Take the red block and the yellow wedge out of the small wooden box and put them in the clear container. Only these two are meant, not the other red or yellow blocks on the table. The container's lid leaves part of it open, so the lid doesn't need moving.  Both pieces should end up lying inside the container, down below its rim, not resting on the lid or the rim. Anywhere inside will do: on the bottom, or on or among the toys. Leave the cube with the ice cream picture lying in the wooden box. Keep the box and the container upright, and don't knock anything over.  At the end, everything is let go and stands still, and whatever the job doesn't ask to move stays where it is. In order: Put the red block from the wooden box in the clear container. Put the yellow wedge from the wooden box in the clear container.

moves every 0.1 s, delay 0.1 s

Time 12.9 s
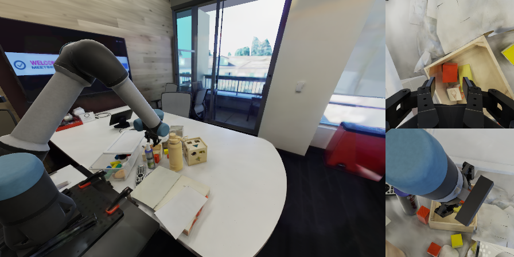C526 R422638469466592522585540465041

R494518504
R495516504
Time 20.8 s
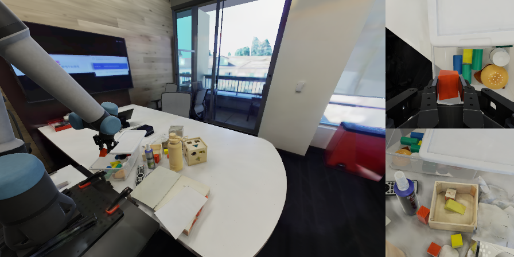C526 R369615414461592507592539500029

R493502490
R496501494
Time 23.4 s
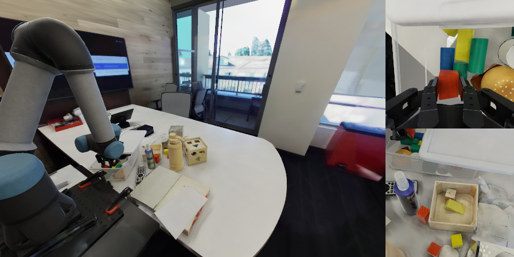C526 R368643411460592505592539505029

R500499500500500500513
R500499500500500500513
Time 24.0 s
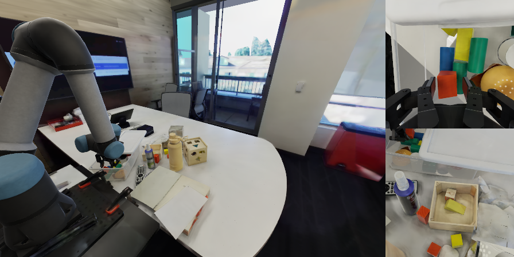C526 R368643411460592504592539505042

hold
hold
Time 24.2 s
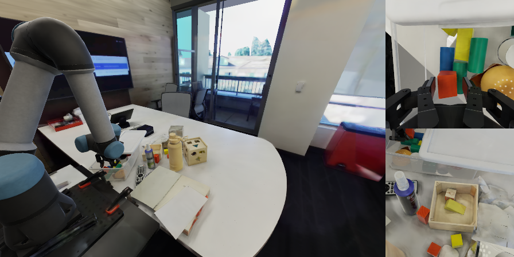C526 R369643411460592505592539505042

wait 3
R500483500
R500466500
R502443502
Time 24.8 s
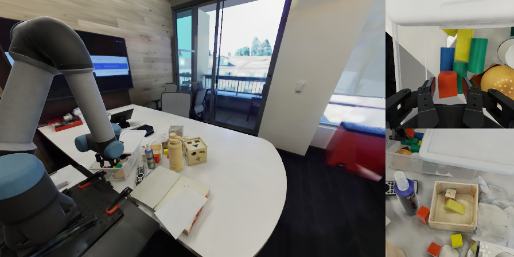C526 R369641411460592505592539505042

R505426505
R513417512
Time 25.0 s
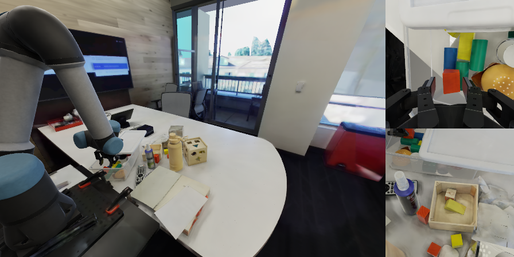C526 R369633411460592504592539505042

R520413520
R518433518
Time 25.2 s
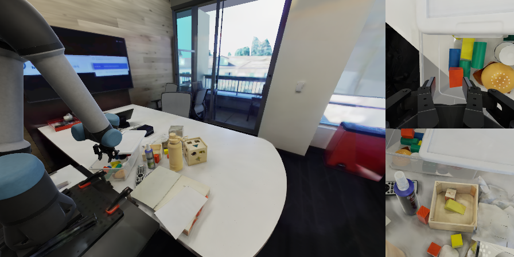C526 R370623412460592504592539505042

R514453514
R508473509
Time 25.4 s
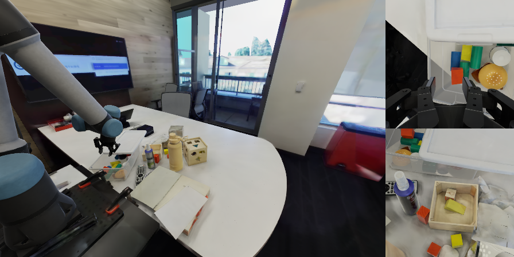C526 R372617414460592504592539505042

R505486505
R503493503
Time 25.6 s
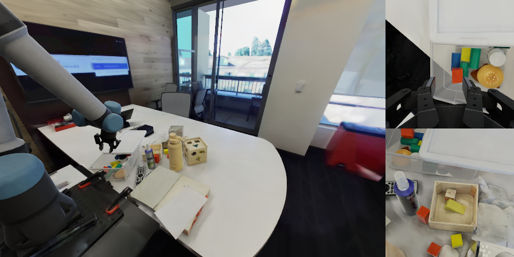C526 R373613415460592504592539505042

R502497502
R501498502
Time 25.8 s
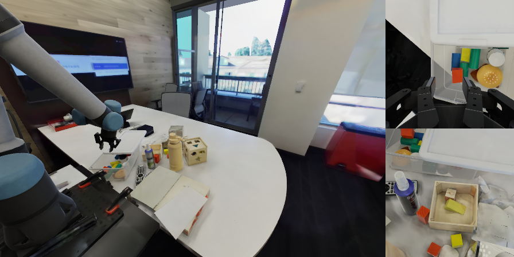C526 R374612416460592504592539505042

hold
hold
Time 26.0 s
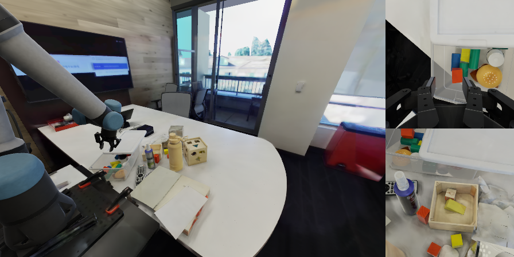C526 R374612416460592504592539505042

hold
hold
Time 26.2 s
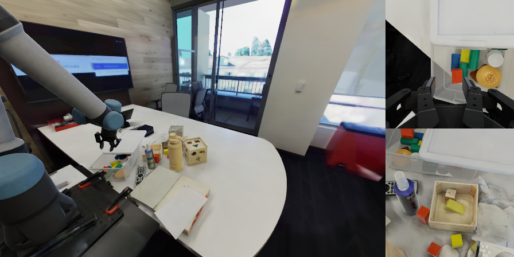C526 R374611416461592505592539505042

hold
R504502504500500499500
R515504516499501497500
R532507534497502494500
R552511554495504490500
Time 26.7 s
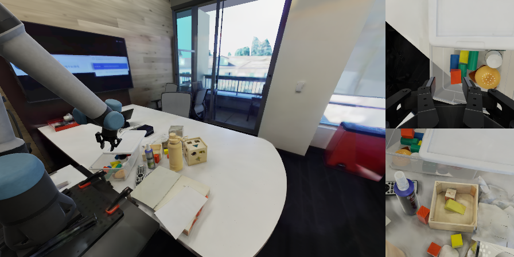C526 R375612417461592505592538505042

R571516573494505487500
R586522588493506484500
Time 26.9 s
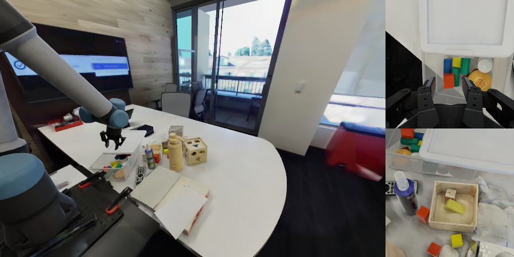C526 R381613423465594504594535503042

R570519571494505487500
R575524575494506486500
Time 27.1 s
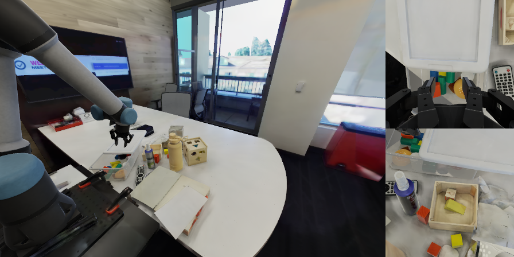C526 R393615436472596501596528499042

R578528577494507485500
R582533580494507484500
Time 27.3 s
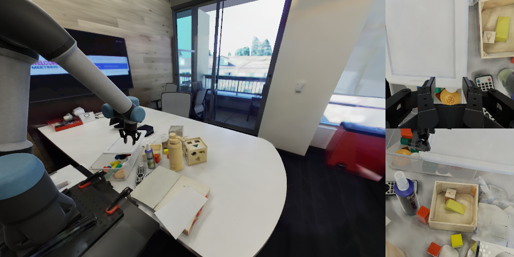C526 R399617442476597500597524497042

R581535577494507484500
R571533567495506486500
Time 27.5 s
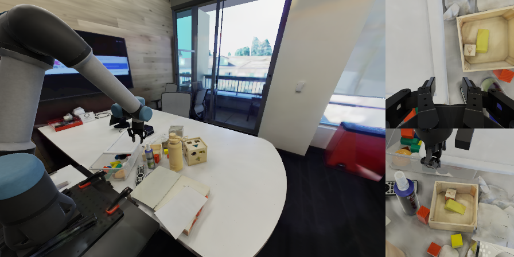C526 R409621452483599499598517494042

R554527550496505489500
R535519532497504493500
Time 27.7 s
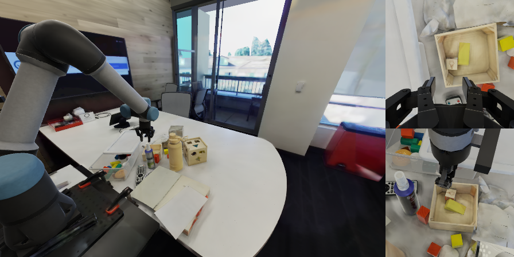C526 R419624460489599497599510491042

R520512518498502496500
R510507509
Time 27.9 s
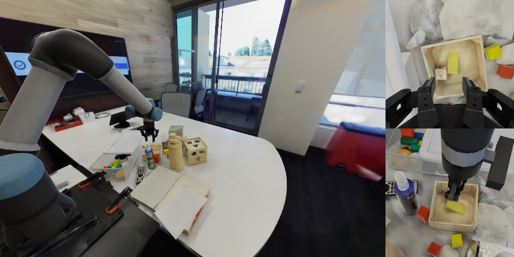C526 R424627465493600496599507489042

R505505504
R502503501
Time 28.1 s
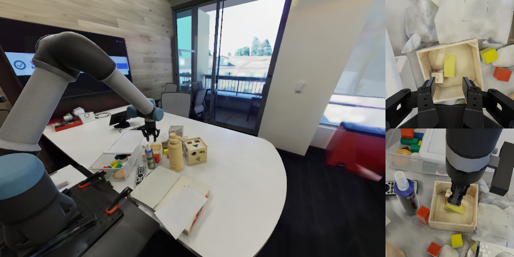C526 R426628467494600495599505489042

R500503500
R500502499
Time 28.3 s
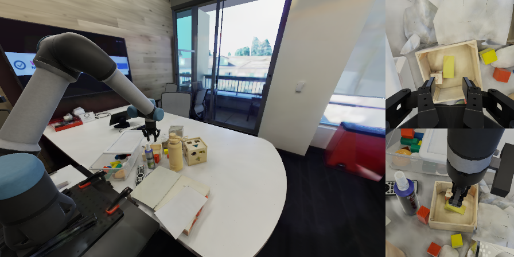C526 R426628467494600495599505489042

hold
hold
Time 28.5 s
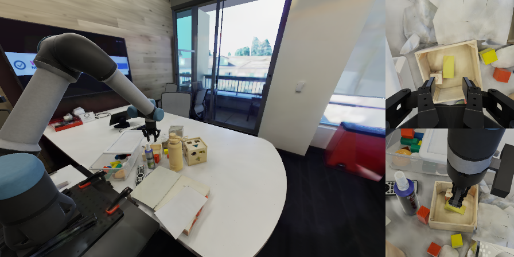C526 R426628467494600495599505489042

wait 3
R499506499
R499512499500502500500
R499517498
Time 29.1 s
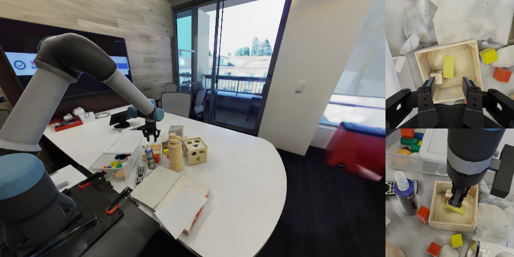C526 R426629467494600495599505489042

R498522498
R498522497501502500500
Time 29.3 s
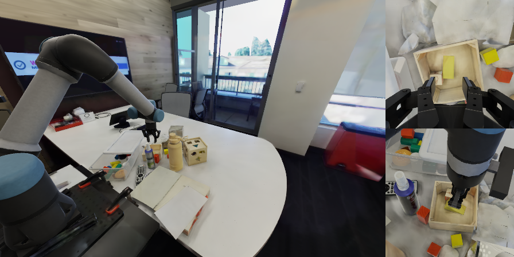C526 R426630466494600495599505488042

R498523497501502500500
R498524497501503499500
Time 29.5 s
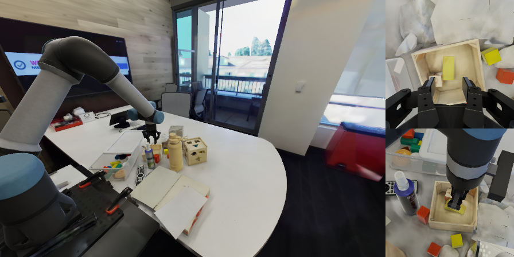C526 R426633466494600495599505487042

R498525497
R498525497
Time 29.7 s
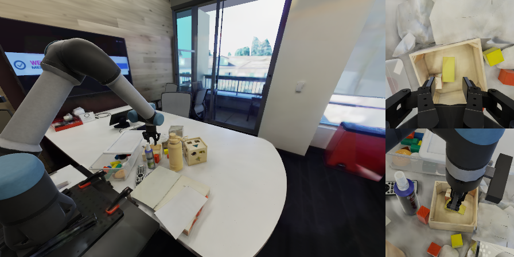C526 R425636466494600496599505486042

R498522498500502500500
R498522498
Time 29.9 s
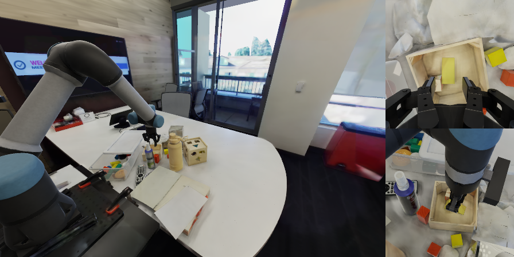C526 R425639466495600496599505485042

R498521498
R498521498
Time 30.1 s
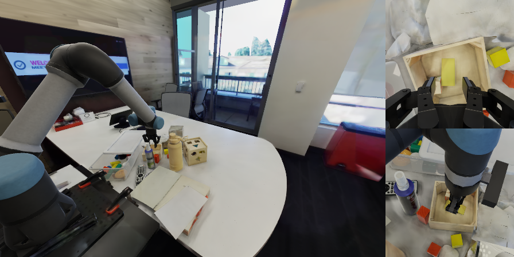C526 R425642466494600496599505484042

R498520498
R498517498
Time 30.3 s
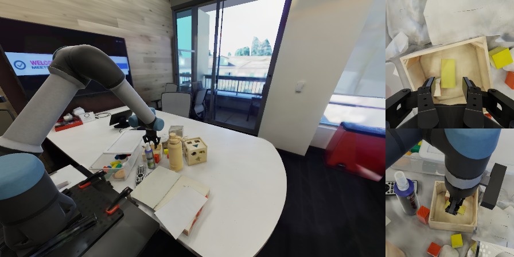C526 R425644465494600496599505484042

R498516499
R498515499
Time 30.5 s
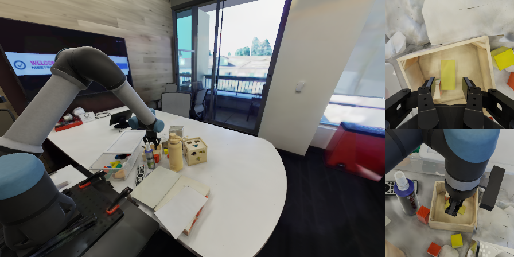C526 R425646465494600496599505484042

R498514499
R498513499
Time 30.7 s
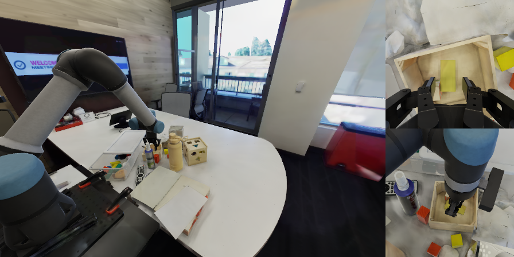C526 R425648465494600496599505484042

R498512500
R498510500
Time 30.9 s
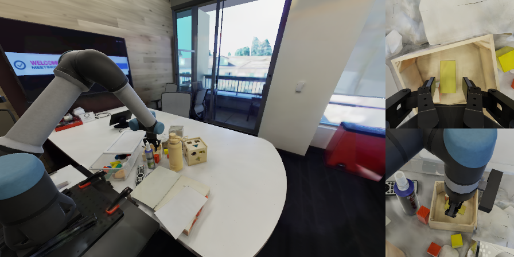C526 R425649465494600496599505484042

R498508500
R499507500
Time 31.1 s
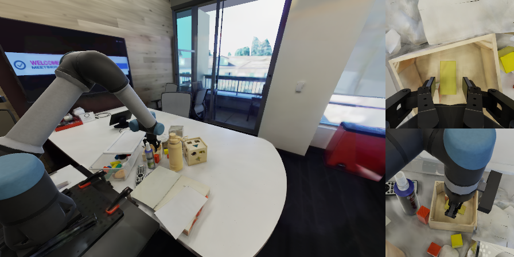C526 R425650465494600495599505484042

R499507500
R499506500
